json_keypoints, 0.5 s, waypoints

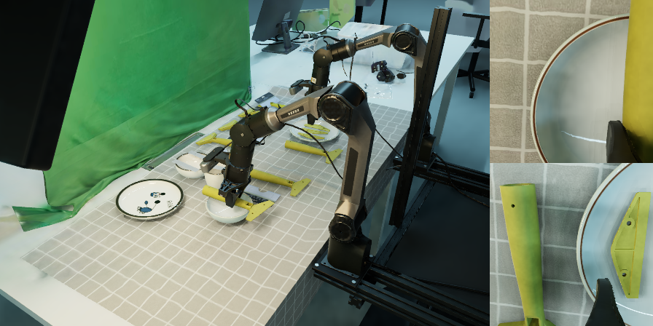R 336 -208 85, 4 8 -100, 13 -99 -8, 44. L 312 314 59, 19 0 -98, 8 -100 1, 24. Camera -250 1087 746, 48 -71 -52, -83 -56 0
{"right": {"points": [331.3, -217.5, 204.9, 331.4, -175.9, 87.8, 340.0, -239.3, 82.9]}, "left": {"points": [289.3, 313.1, 176.9, 313.4, 291.4, 59.3, 309.9, 335.7, 58.8]}}

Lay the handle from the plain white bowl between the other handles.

{"right": {"points": [332.0, -216.6, 205.2, 331.7, -175.9, 87.9, 341.0, -239.0, 83.4]}, "left": {"points": [275.4, 275.2, 225.8, 310.6, 257.4, 111.2, 307.4, 290.6, 109.9]}}
